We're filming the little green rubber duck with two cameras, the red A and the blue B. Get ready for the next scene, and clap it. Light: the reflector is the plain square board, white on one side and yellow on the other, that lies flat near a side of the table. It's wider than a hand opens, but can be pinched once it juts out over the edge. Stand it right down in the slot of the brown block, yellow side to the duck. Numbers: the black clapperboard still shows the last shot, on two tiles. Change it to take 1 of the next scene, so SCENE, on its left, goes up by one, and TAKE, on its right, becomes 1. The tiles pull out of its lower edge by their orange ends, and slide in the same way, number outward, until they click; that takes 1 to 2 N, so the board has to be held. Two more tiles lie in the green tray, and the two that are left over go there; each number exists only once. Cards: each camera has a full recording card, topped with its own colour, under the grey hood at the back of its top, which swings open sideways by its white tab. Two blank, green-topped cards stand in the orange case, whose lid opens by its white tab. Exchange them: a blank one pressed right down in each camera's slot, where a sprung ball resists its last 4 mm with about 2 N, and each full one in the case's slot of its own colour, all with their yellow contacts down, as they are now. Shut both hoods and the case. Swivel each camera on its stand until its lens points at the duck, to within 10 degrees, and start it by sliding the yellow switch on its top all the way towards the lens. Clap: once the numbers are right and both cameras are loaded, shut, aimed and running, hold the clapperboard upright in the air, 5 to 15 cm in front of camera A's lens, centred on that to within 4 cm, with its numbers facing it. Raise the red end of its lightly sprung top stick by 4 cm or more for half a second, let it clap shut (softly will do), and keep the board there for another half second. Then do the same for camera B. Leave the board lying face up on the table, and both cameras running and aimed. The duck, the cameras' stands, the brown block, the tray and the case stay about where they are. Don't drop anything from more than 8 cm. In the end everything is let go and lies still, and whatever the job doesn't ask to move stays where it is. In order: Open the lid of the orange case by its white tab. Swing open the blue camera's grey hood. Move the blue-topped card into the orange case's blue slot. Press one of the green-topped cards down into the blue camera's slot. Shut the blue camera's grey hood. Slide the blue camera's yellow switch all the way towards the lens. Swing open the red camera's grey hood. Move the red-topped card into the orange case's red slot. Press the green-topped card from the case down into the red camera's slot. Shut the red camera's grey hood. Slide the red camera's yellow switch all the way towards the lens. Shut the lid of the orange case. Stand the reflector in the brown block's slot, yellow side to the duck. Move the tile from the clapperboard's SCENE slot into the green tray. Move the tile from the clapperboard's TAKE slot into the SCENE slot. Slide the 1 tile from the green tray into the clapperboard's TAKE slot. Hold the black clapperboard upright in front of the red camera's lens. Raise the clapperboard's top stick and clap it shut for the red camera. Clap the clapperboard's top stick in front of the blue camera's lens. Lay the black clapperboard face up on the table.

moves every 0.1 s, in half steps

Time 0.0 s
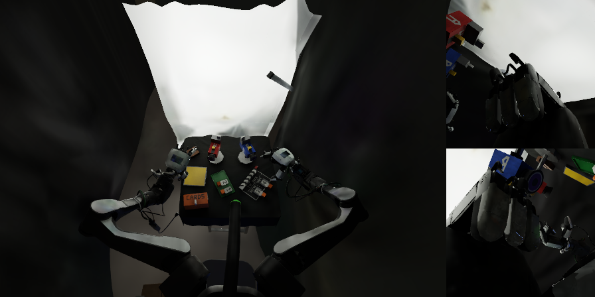C557 R556768395422562489537531413097 L459743389561572532536438570098

L503514480499512512460
L503530462498522523460
L503538453498528530460
L504538451498530530460
L504534451499530530468
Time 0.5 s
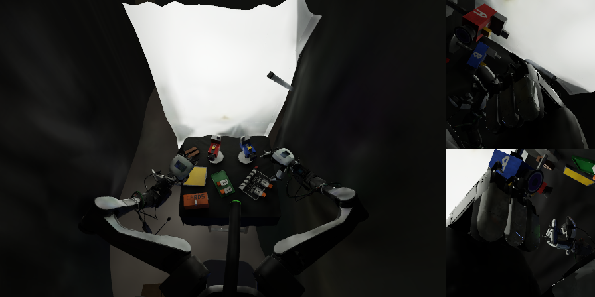C557 R556768395422562489537531413097 L461749380552583520560448561041

L504536451499530530481
L504536451499530530493
L504536451498530530500
L504536451498530530500
L504538451498530530500
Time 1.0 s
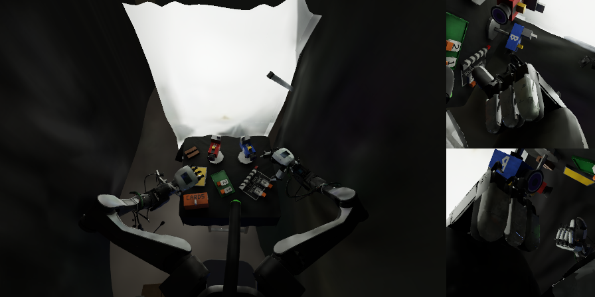C557 R556768395422562489537531413097 L463757368535593509584465542029

L503540449498530530500
L503538449498530532500
L503534453499526530500
L501530462499522525500
L502522470498518519500
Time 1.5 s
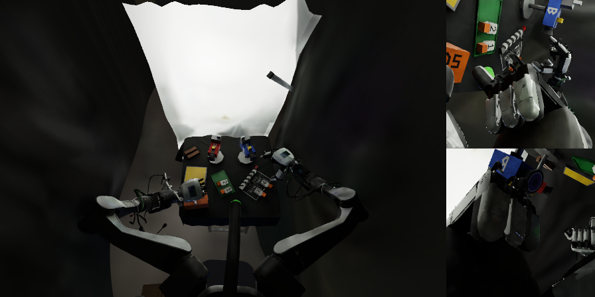C557 R556768395422562489537531413097 L465765357513599501597487522029

L499514485499510512500
L501512488500510509500
L500512487500510509500
L502512486500510509500
L502512486500508509500
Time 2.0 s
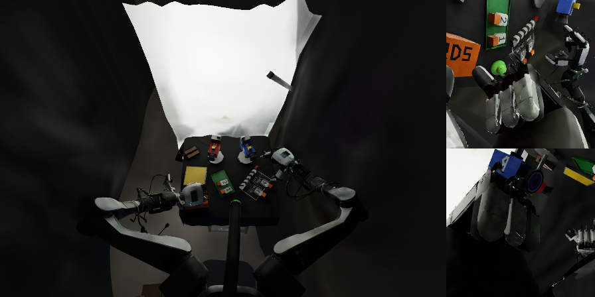C557 R556768395422562489537531413097 L465768354506600501599494514029

L501512488500506509500
L500512487499506507500
L501510488499508507500
L500508491498506505500
L499504498
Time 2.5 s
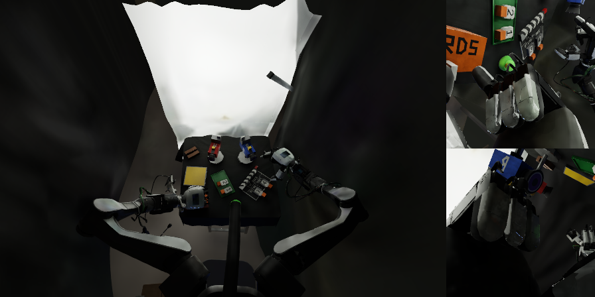C557 R556768395422562489537531413097 L465769351501600500600499509029

hold
hold
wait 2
L499516498501496502500
L500526496501494502500
L503532487496494500500
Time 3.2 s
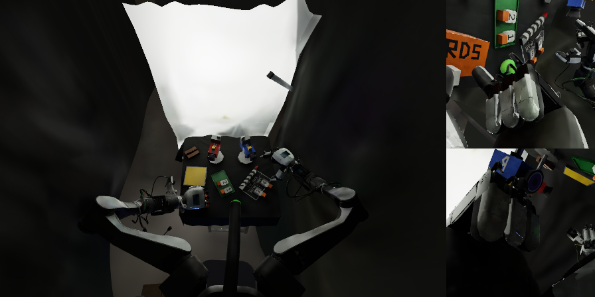C557 R556768395422562489537531413097 L465772352500600502599500511029

L504524489495496498500
L504518494
L503516496
L503518496
L499520498
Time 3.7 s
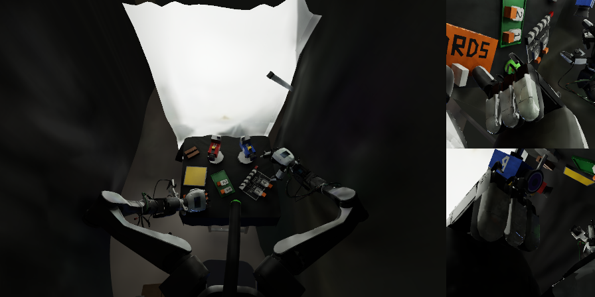C557 R556768395422562489537531413097 L466776350500600501599500512029

L500518500
L499514498
L500514500
L502512499
L502512499
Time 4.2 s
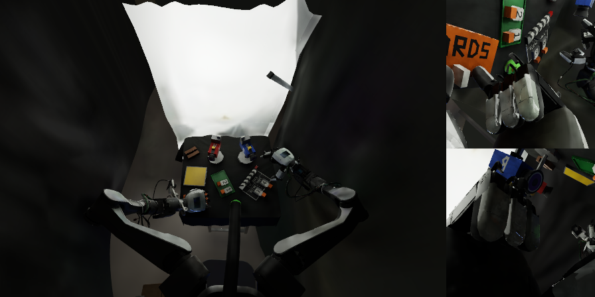C557 R556768395422562489537531413097 L466776350502600501599498511029

L499512498
L499514498
L500512500
L500512500
L500512500
L502512499499500503481
L499512498499500503481
L501512497498500501488
L503506496
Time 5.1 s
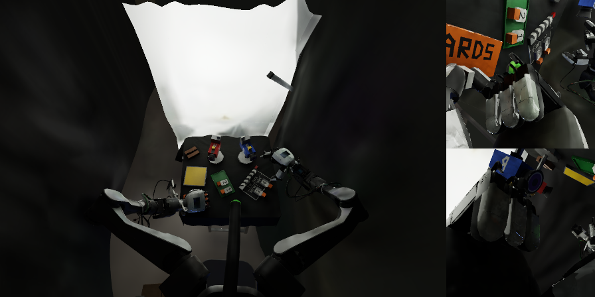C557 R556768395422562489537531413097 L465777350500600501599500512009

L503504496
L504502498
L502502499
L504502498
L503504496
L503504496
hold
L504502498
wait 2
L501504497
L503494514486502498500
L505482531472502498500
L498478553476504501500
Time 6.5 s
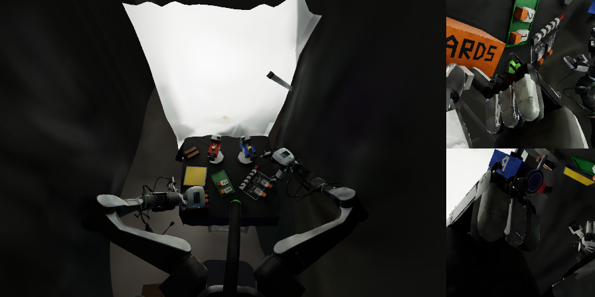C557 R556768395422562489537531413097 L465776351501598483599501513009

L494474564484506499500
L496482567483504497500
L496492563480504497500
L493504562479504497500
L492510560477504498500
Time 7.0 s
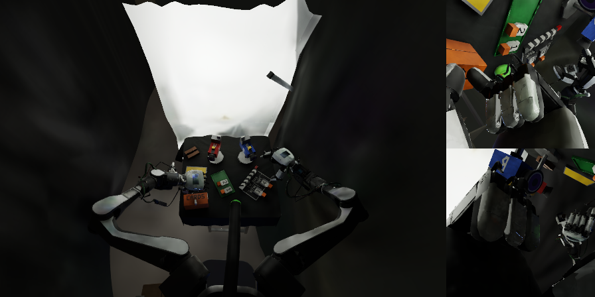C557 R556768395422562489537531413097 L464773365505592462599500513009

L496518554479504497500
L498520544481504498500
L500518531483504497500
L503510519492504497500
L502512513493502499500
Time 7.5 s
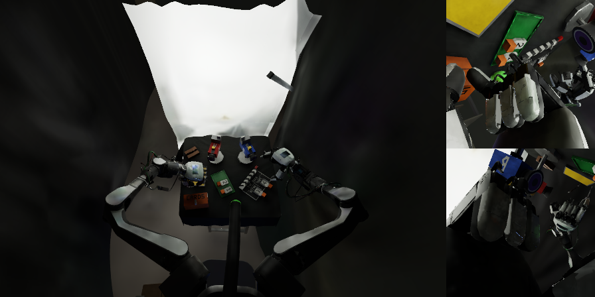C557 R556768395422562489537531413097 L463777373506586449599500512009

L498512510490500498500
L498514514490500498500
L498512514491500500500
L498514510491502500500
L498514510491502500500
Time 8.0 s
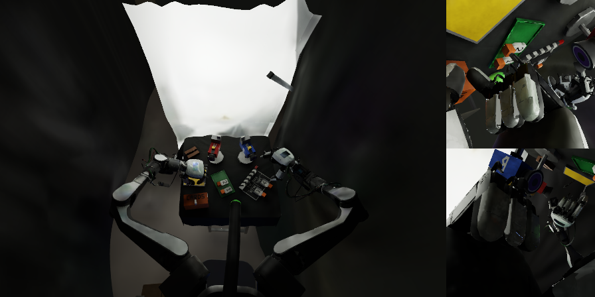C557 R556768395422562489537531413097 L463779376507582443599499512009

L499510507493500499500
L499506503
hold
L497502499
L497502499
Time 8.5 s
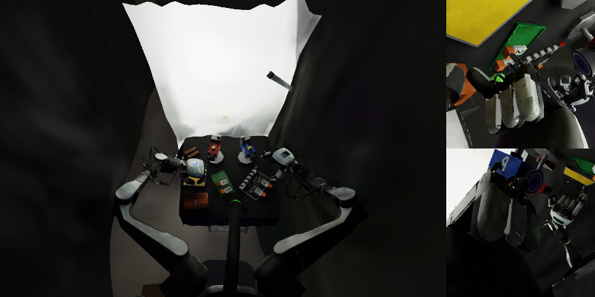C557 R556768395422562489537531413097 L463780377507581442599500511009

L496502497
hold
hold
hold
hold
L500468487503500501519
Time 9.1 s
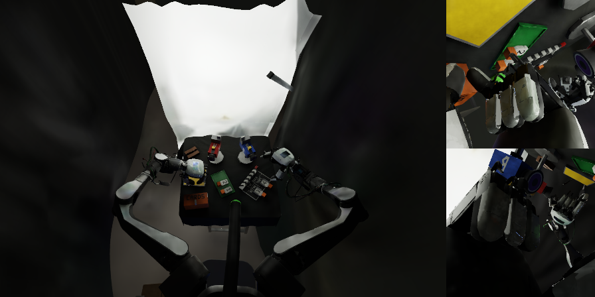C557 R556768395422562489537531413097 L463780376506581441599501511009

L501436470504500500519
L501440450509500500514
L499466436512498501510
L497484428510498502507
L497490445504498500506
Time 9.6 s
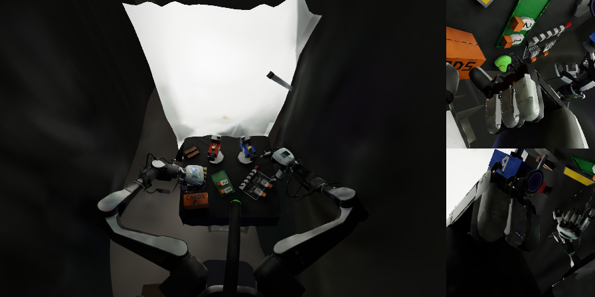C557 R556768395422562489537531413097 L464771363506584446599499510019

L498490456503496501505
L499492462505496502505
L499492462505498502505
L501492466503498501505
L499494476503498501505
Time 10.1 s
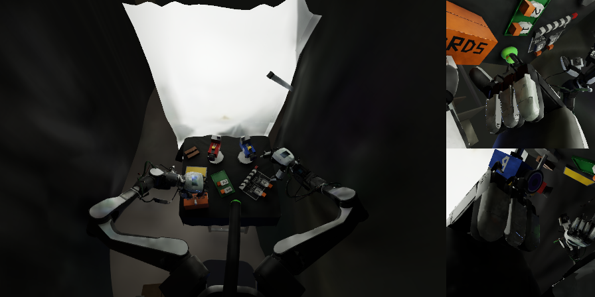C557 R556768395422562489537531413097 L465769354506586449599500511020

L499496480502498499505
L499496485502498499505
L499496485501498502505
L499496485
L501496484
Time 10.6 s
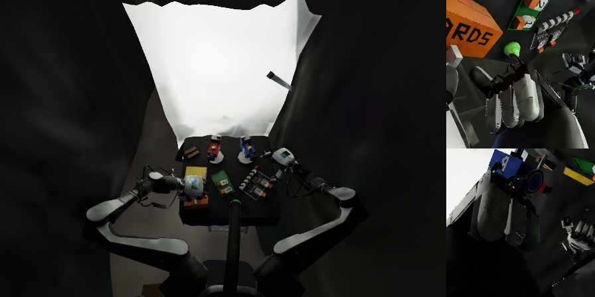C557 R556768395422562489537531413097 L465769350506586450599500512020

L499498489
hold
hold
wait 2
L500512500502500499500
L500522500
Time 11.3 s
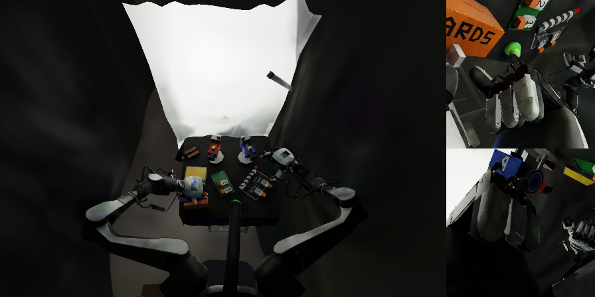C557 R556768395422562489537531413097 L464770350506587451599500512020

L501526497
L505518497499498498500
L503514501
L502514499
L502516499
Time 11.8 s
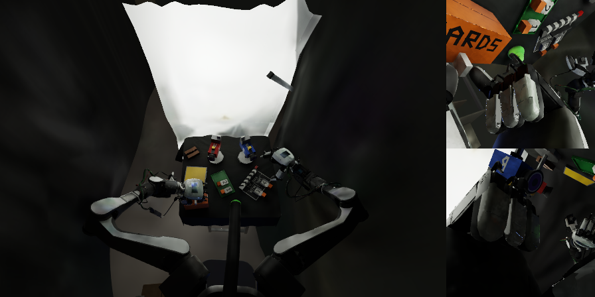C557 R556768395422562489537531413097 L465774349507587452599499512020

L502518499
L500516500
L502510499
L503504501
hold
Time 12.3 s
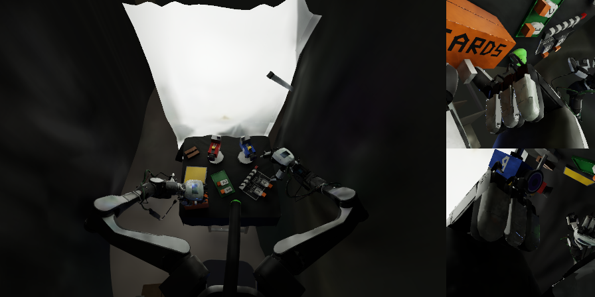C557 R556768395422562489537531413097 L465776349507587451599499513020

hold
hold
L501500502500500500485
L501500502500500500485
L500500500500500500490
hold
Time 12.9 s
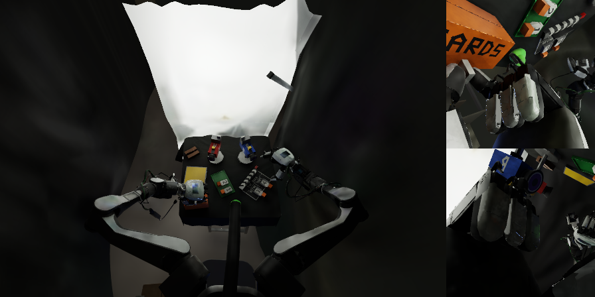C557 R556768395422562489537531413097 L465776349508587451599499513008

hold
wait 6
L497488517498502501500
L495476534494502501500
L491474549
L490476559502502499500
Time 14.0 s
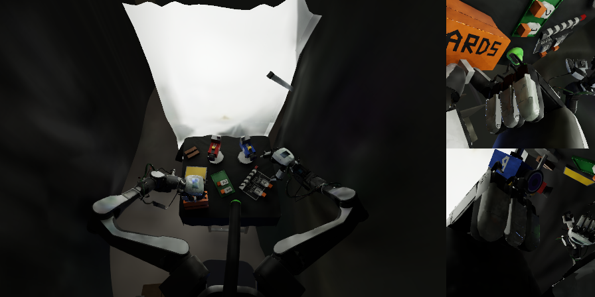C557 R556768395422562489537531413097 L465773353506583445599500511008

L490486564
L490494568502500499500
L489504571501498502500
L488512573
L490514547
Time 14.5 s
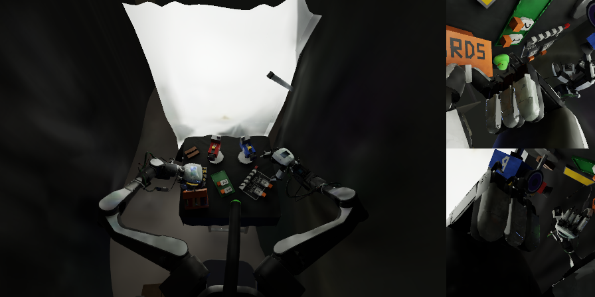C557 R556768395422562489537531413097 L463771366508582443599498512008

L494520537502500504500
L492524538
L493524539501498502500
L496520527
L496518518
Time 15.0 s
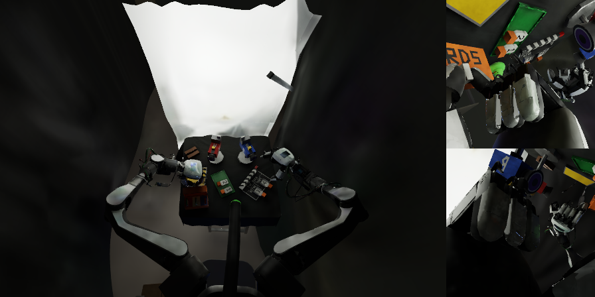C557 R556768395422562489537531413097 L462773372509581442599498512008

L495518516501500502500
L495520516
L497520515
L497518515500500504500
L497520515
